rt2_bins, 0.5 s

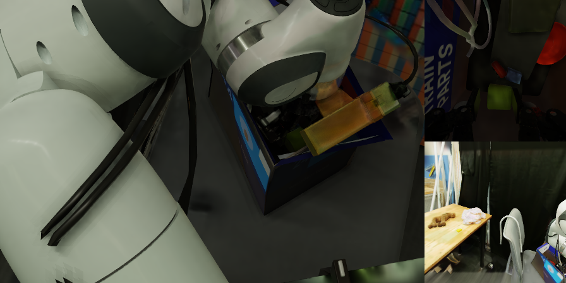R 466 -152 -242, -3 7 -100, 43 -90 -7, 43. Camera 0 23 810, 40 -5 -91, -14 -99 -1

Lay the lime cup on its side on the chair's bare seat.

0 128 128 128 128 128 127 131
